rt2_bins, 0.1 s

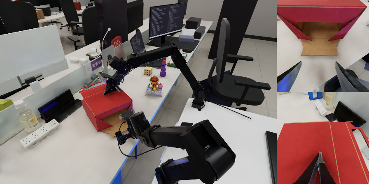R 483 40 136, 38 63 -68, 86 -50 2, 0. L 267 162 58, 69 -36 -63, -46 -89 0, 87. Camera -26 613 688, 37 -72 -59, -89 -46 0

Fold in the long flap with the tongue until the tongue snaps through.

0 128 128 128 128 128 128 255 128 128 128 128 128 128 0
